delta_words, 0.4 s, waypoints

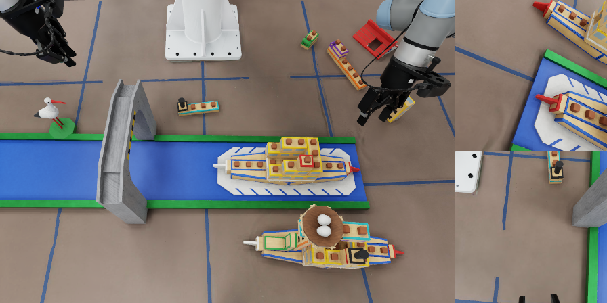R -376 594 535, 26 96 4, 16 0 -99, 29. L 418 663 405, -15 90 -41, -89 -30 -33, 87. Camera 791, 4 91 42, 100 -5 0

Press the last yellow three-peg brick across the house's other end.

R right 0 open 1 L right 115 down 28 away 71 tipnear 16 cw 39 tipright 4 open 1
